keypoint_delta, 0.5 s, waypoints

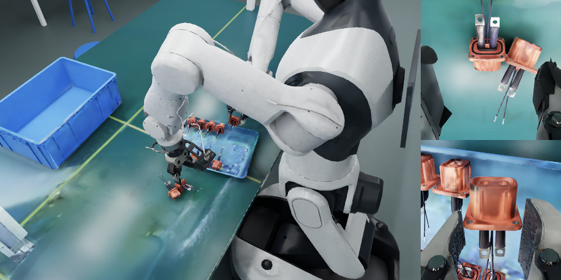R 98 895 906, -23 96 14, 93 26 -27, 40. L -91 877 621, 20 97 -10, -46 0 -89, 64. Camera 980, 0 75 66, 100 0 0

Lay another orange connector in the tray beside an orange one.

R494505495516504495487496505 L492510509505498501497501492
